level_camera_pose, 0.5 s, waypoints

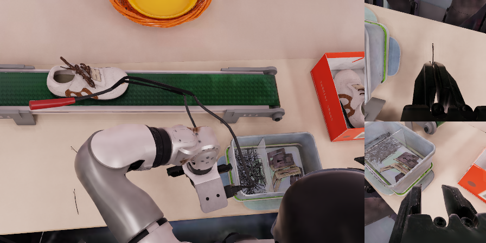R 469 748 251, -61 58 54, 68 2 74, 26. L 128 776 207, 12 99 -12, -95 8 -31, 1. Camera 852, 11 91 40, 99 -12 0
R617687313439558554568502574026 L532694302512599488405508469001

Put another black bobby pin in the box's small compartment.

L540689306520597487419509442000
